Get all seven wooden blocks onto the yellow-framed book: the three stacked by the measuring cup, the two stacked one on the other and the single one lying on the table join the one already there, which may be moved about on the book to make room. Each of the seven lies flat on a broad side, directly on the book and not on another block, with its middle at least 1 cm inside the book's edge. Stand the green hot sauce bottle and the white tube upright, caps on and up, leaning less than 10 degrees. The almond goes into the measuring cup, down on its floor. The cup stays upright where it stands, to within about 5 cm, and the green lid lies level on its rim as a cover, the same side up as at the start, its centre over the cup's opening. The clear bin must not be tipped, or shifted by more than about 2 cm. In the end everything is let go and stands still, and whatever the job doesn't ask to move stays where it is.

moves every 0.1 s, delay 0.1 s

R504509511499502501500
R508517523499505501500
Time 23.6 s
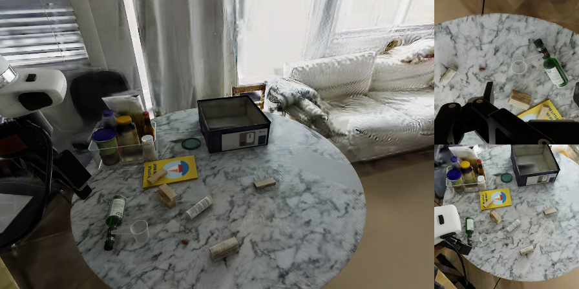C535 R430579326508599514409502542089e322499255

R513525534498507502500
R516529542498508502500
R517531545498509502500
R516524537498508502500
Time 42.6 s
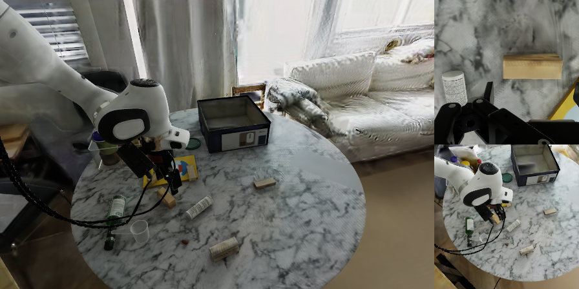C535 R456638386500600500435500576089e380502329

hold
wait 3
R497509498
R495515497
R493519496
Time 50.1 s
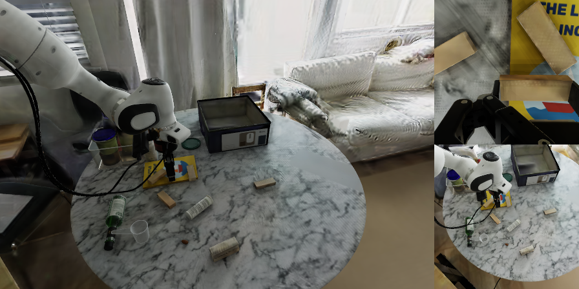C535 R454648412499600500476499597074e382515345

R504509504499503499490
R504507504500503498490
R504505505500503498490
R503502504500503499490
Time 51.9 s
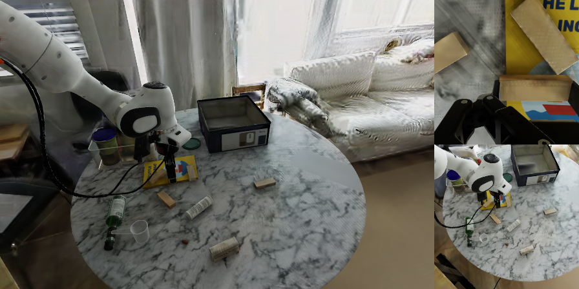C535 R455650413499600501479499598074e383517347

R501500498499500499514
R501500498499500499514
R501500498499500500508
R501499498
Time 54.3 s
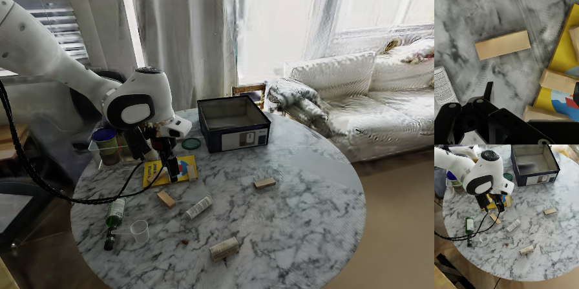C535 R456635395500600499451501587088e379504334

R490503469502482500500
R491502476502485500500
R492503482502489500500
R493504488502492500500
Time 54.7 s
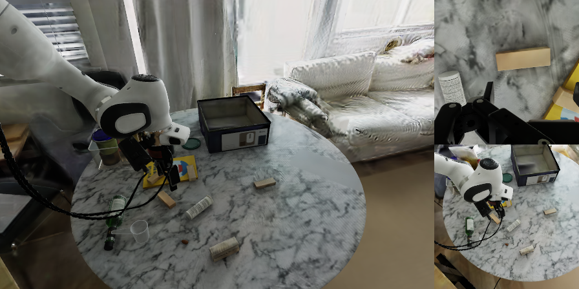C535 R456638389499600498442501581088e379502331

R493505491502493500500
R493506493502494500500
R494506494502494500500
R496507494502494500500
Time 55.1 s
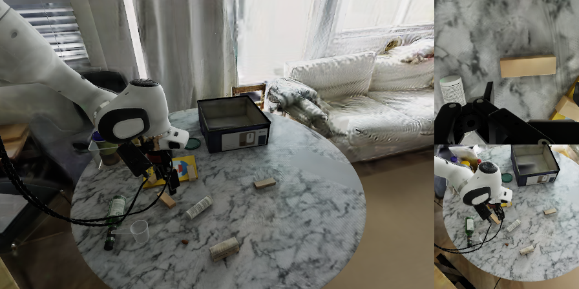C535 R454640387499600498439501579088e380502331

R497508495502495500500
R497508495502495500500
R497506497502496500500
R497504498502496500500
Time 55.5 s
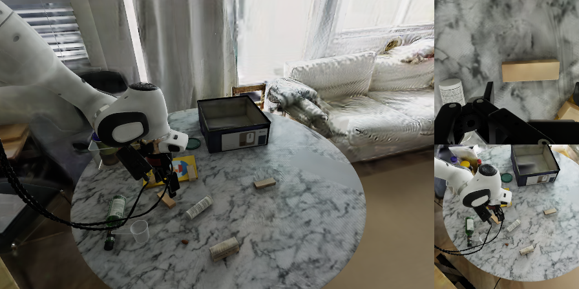C535 R454642386499600498437501578088e380503331

R497502499502496500500
R497501499502496500500
R498500498502497500500
R498500498502497500500
R498500498502497500500
R498500498502497500500
R498500498502497500500
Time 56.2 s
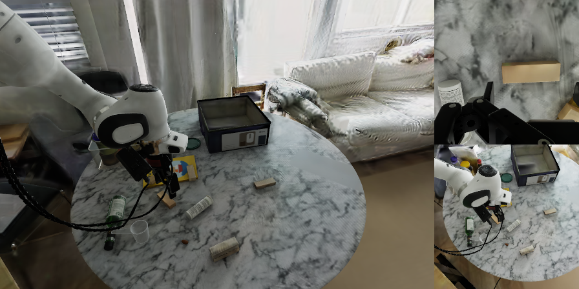C535 R454642386500600498437501577088e381503331

R497500498502497500500
R497499498
R497498499
R497497500
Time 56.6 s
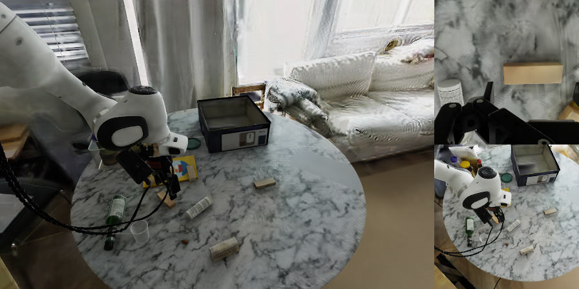C535 R454643385500600499435501576088e381503331

R497497501
R497496500
R497496500
R498497499
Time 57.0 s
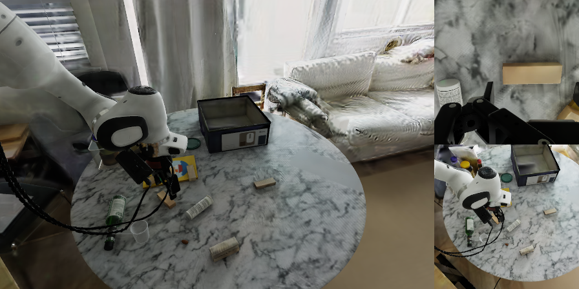C535 R454643385500600499435501576088e381503330

R498497499
R498497499
R498497500
R498497500
R498498500
R498498500
R498499500
R498499500
R498507500500499500500
R498514499500498500500
R498518499500497500500
R500520500
R501520501
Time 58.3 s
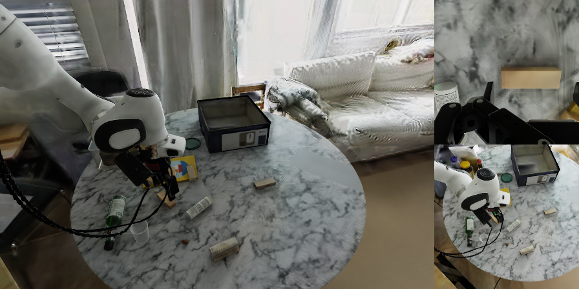C535 R453645385500600500433500574088e381503331

R502519502
R503516502
R503515502
R503515503
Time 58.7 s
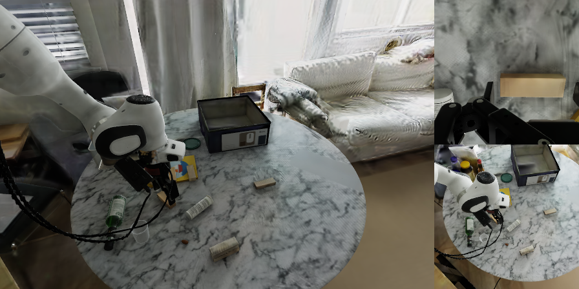C535 R452649385500600500432500574088e383505332

R503515503
R503513503
R504510503
R504507503
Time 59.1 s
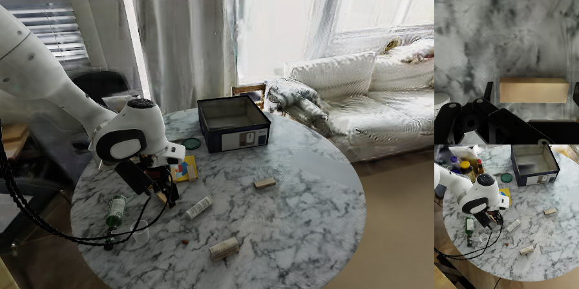C535 R452651384500600500432500574088e383506333

R504506504
R504505504
R504505504
R504505504
R504505504
R504505504
R504505504
R504504503
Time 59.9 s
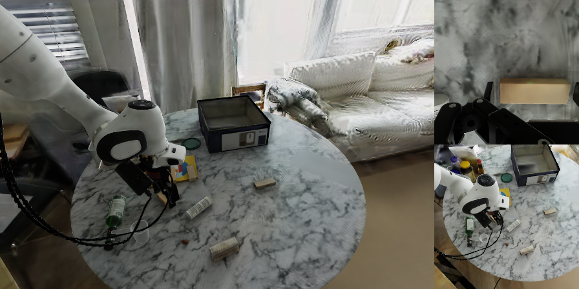C535 R452652385500600500432500574088e384506333

R503503502
R501502501
hold
hold
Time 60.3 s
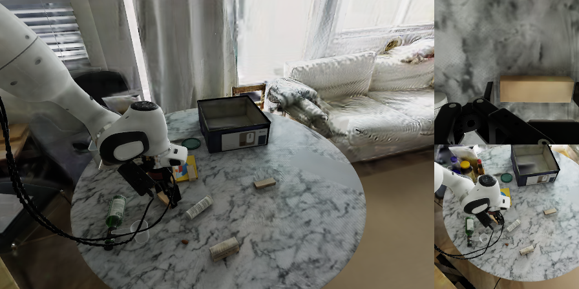C535 R453653385500600499432500574088e385508334

R499498499
R499498499
R499498499
R499498499
R499498499
R499498499
R499498499
R499498499
R499498499
R499498499
R499498499
R499498499500499500460
R499498499500499500460
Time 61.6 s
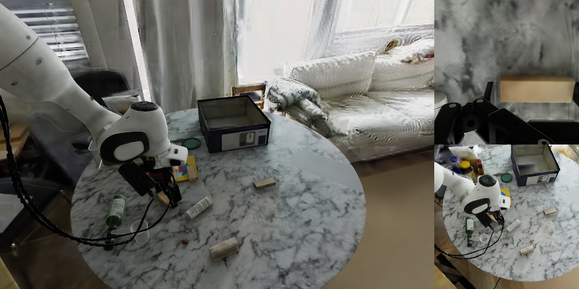C535 R454653385500600499432500574087e385508335

R499498499500500500460
R499498499500500500460
R498499499500500501460
R498499499500500501460
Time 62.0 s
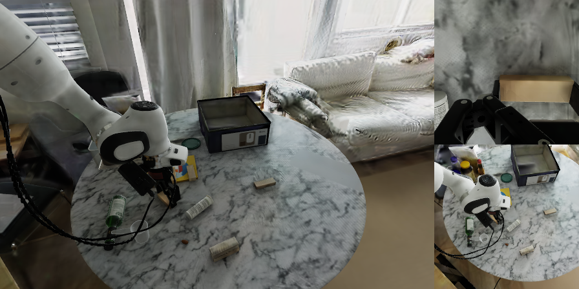C535 R454653385500600500432500573075e385508334

R498499499
R498499499
R498499500
R498499500
R498499499
R498499499
R498492499
R498484499
R499470503500502500490
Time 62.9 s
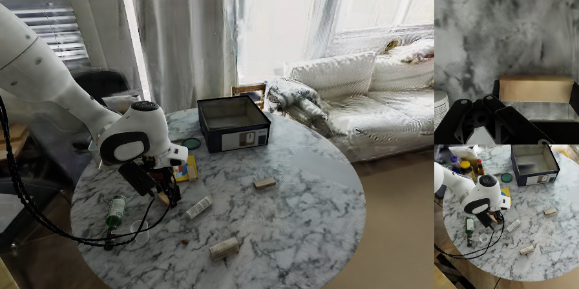C535 R454652386500600500432500573075e384507333

R499458506499504501490
R502457516499511501490
R506461526498517500490
R505475523497515500490
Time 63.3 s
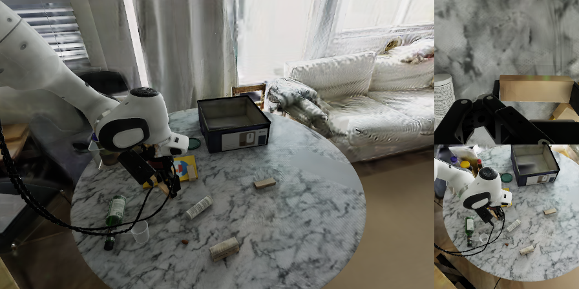C535 R455640390500600503437497578075e382504331

R507489529496517500490
R510498533495521500490
R511504527495518499490
R515508532495519499490
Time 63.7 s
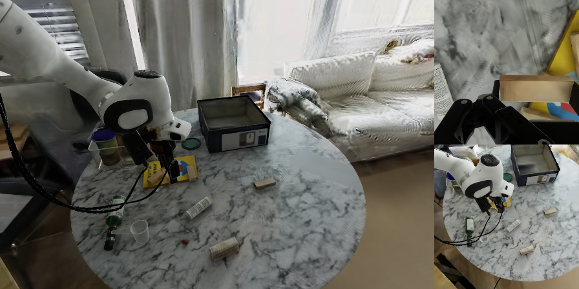C535 R457635399499600504450497587075e381505333

R516510537495522499490
R515509530496518499490
R514516532496518499490
R513522529496517500490
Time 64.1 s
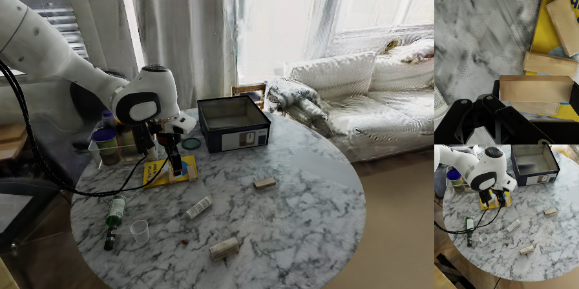C535 R460636408500600503465497594075e383510339

R511523525496515500490
R509527518496511500490
R507527512496508499490
R505526508496506499490
